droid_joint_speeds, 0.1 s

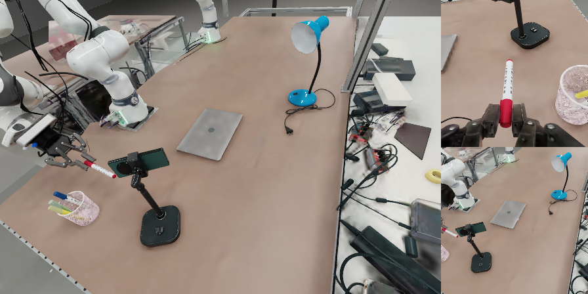R joints -9 -29 -87 -156 31 143 -115, 368 149 123, -6 72 -69, 99 -2 -11, 16. Camera 540 836 639, -57 -36 -74, -41 90 -12

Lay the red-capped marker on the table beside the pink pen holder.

[0.71, -0.35, -0.87, 0.08, -0.21, 0.34, -0.37, 1.00]
